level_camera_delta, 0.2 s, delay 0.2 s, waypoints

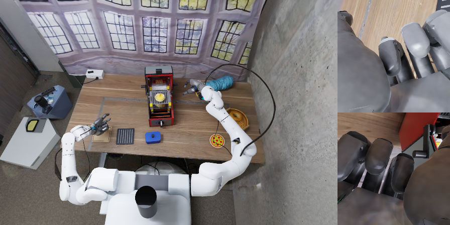R 137 1079 825, -46 89 4, -26 -9 -96, 59, tips -51 -131 238, -49 -202 239, -15 -137 142, 7 -135 145, 23 -142 130. L -394 1214 684, 71 9 69, -10 99 -2, 53, tips -42 133 233, -41 197 234, -12 139 145, 10 140 147, 28 145 133. Camera 1350, 2 86 52, 100 -2 0

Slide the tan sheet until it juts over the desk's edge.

R495486490507489484507t500501500i499498500 L478510480495500502503t500501500i500500500m500500500
